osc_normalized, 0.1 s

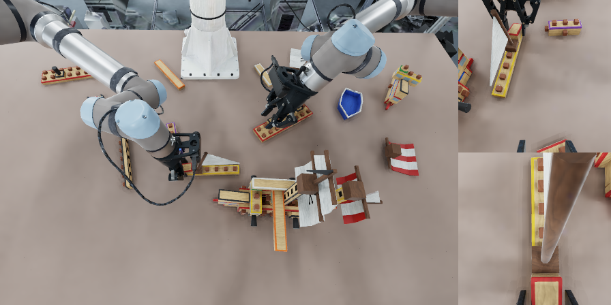R 550 -99 34, 1 18 -98, 100 -1 0, 47. L 436 177 146, 8 -44 -89, -99 -16 -1, 48. Camera 803 7 704, -42 7 -91, 6 100 5

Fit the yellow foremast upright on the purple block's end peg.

[-0.001, -0.023, -0.016, 0.000, 0.000, 0.000, -0.07, 0.000, 0.000, 0.000, 0.000, 0.000, 0.000, -0.08]
